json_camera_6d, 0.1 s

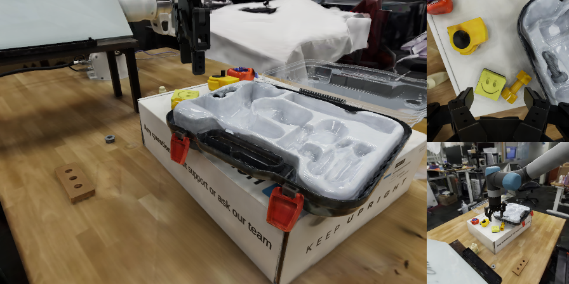R -39 -145 509, 1 86 51, 34 47 -81, 70. Camera 331, -1 -86 -51
{"arm": {"position": [-0.039, -0.145, 0.509], "rotation": [0.940, -0.180, 0.290, 0.341, 0.474, -0.812], "gripper": 0.070}}

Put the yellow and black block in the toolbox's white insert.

{"arm": {"position": [-0.045, -0.136, 0.520], "rotation": [0.743, -0.341, 0.576, 0.669, 0.366, -0.647], "gripper": 0.070}}
